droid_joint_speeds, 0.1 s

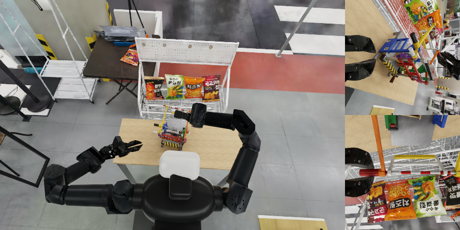R joints -113 -25 115 -101 -81 67 -21, 599 -125 258, 67 -8 -74, 72 -16 67, 18. L joints 106 90 65 -113 59 -16 -23, 378 235 187, 45 -76 -46, -86 -52 1, 17. Camera -125 42 1408, 52 -1 -85, 2 -100 3

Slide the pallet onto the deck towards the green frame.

[-0.02, 0.00, -0.14, -0.12, -0.36, 0.20, -0.53, 1.00, 0.08, 0.16, -0.08, 0.90, 0.14, -0.83, -0.96, 0.82]
